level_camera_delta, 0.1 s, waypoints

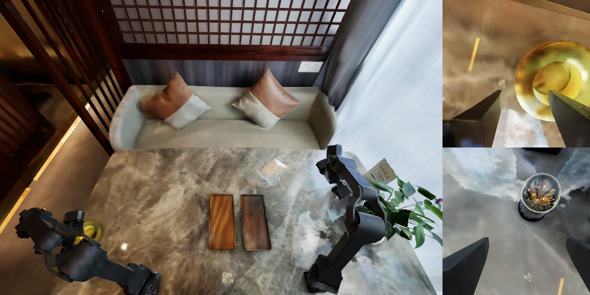R 548 793 428, 45 88 12, 26 0 -97, 74. L -539 814 174, -2 100 1, -26 -2 97, 45. Camera 877, 1 78 63, 100 -2 0

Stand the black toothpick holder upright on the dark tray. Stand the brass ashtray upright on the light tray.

R504504499500500500501 L501503500500500499501
